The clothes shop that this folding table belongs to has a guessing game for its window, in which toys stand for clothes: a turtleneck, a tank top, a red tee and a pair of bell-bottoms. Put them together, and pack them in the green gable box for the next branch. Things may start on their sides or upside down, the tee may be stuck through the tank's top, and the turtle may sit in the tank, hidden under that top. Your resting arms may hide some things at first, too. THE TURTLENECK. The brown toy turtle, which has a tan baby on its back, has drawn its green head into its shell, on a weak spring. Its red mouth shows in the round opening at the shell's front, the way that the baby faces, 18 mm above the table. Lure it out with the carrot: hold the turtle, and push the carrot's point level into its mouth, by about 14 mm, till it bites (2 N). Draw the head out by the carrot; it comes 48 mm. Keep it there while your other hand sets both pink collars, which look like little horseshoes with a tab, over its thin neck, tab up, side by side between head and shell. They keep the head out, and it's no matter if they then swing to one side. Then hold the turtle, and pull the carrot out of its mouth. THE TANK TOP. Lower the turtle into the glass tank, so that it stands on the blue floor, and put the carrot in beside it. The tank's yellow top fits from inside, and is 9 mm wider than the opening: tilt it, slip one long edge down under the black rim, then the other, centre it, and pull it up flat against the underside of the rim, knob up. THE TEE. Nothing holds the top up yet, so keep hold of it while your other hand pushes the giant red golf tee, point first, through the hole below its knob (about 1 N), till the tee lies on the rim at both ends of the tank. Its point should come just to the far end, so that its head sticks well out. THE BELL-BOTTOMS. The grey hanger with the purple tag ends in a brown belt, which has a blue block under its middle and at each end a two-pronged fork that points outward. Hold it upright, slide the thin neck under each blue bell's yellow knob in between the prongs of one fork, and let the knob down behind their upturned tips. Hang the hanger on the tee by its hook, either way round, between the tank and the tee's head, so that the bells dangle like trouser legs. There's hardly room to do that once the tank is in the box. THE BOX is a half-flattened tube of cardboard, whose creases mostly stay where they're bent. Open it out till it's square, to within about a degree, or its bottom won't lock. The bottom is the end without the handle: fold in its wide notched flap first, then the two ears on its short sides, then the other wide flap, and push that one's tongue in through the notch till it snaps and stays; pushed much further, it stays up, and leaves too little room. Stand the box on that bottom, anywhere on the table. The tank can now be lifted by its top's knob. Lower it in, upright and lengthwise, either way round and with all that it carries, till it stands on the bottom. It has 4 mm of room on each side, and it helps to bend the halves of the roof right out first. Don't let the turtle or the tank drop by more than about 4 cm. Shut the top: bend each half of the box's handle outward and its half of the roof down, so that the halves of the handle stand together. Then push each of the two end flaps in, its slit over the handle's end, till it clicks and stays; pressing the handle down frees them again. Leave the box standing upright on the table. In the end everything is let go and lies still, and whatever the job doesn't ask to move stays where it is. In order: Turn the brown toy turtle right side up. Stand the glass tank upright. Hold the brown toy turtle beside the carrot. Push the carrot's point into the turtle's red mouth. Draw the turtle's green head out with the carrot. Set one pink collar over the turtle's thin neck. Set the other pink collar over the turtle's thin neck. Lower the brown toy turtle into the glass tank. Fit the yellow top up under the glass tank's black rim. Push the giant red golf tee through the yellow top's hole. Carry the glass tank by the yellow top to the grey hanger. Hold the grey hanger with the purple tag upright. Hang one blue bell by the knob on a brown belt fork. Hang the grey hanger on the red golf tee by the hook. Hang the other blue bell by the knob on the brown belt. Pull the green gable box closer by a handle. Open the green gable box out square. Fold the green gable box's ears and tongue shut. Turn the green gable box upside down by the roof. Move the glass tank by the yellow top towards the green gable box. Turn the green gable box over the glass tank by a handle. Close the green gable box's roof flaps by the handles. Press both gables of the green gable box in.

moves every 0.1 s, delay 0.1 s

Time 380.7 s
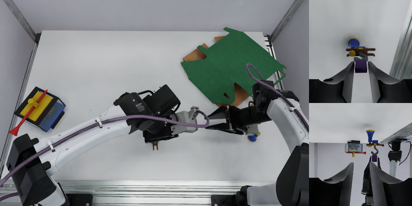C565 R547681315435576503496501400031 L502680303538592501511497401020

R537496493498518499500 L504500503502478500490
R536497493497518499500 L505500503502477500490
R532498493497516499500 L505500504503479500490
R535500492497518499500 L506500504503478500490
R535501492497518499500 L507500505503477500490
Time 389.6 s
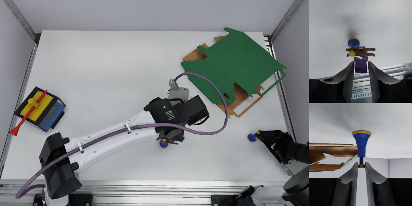C565 R597699311462582543426501433014 L513680305510593536598497481020

R500500500500500500486 L498503503503499502490
R500500500500500500486 L498503503503499502490
L498503503503499502490
L498503503503498502490
L498503503503498502490
L499503503503499502490
L498503503503499502490
L498502503503499502490
L498503503503499502490
L499503503503498502490
L498503503503498502490
L499502503503499502490
L498502503503499502490
L498502503503499502490
L498503503503499502490
R500490500 L499503503503498502490
R500480500 L499502503503498502490
R491470498499496500490 L498502503503499502490
R484460498500492499490 L498503503503499502490
R472464497501485498490 L499502503503499502490
R460474494500480498490 L498503503503499502490
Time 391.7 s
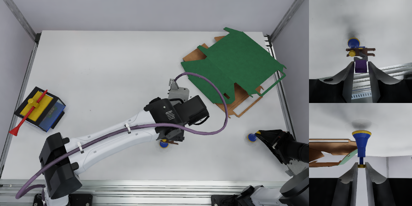C565 R594693310460582542429501430014 L513680305510593536598497481020

R463486492499482499490 L498503503503498502490
R462490491499482499490 L499503503503498502490
R461492489499481499490 L498503503503498502490
R465494490499483499490 L498503503503499502490
R461496487498482499490 L498503503503499502490
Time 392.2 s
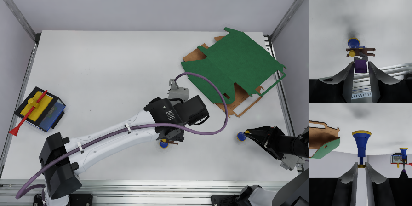C565 R578689309451581531449502414014 L513680305510593536598497481020

R459497485497481499490 L498503503503499502490
R464497487497484498490 L498503503503498502490
R462497486498482498490 L498503503503498502490
R462498485497482498490 L498502503503499502490
R468499486497485498490 L498502503503499502490
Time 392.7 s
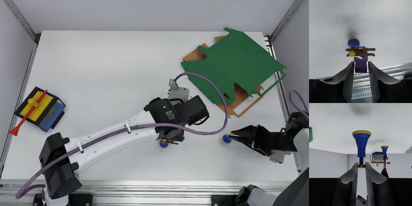C565 R564688306445582518471502404014 L513680305510593536598497481020

R464498486497483498490 L498503503503499502490
R464498486497483497490 L498503503503499502490
R470499488497486497490 L498502503503499502490
R466498488497485497490 L498503503503499502490
R467498490498485497490 L498503503503499502490
